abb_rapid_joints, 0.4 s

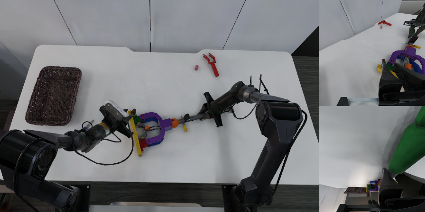R joints -3 124 -68 37 53 45, 337 -209 21, -12 52 -84, -97 -26 -2, 21. L joints -22 99 -21 22 -42 -1, 309 121 116, 65 -53 -54, -67 -74 -8, 24. Camera -9 15 903, 41 -3 -91, -1 -100 3
T_ROB_R: MoveAbsJ [-2.8,124.0,-68.2,36.6,53.1,45.1], vmax, fine, tool0;
T_ROB_R: g_MoveTo 20.7;
T_ROB_L: MoveAbsJ [-21.8,98.8,-21.0,22.3,-42.4,-1.1], vmax, fine, tool0;
T_ROB_L: g_MoveTo 24.2;

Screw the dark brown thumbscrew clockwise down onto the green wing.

T_ROB_R: g_MoveTo 0.0;
T_ROB_L: MoveAbsJ [-32.6,94.4,-51.4,7.5,23.0,7.3], vmax, fine, tool0;
T_ROB_L: g_MoveTo 23.8;
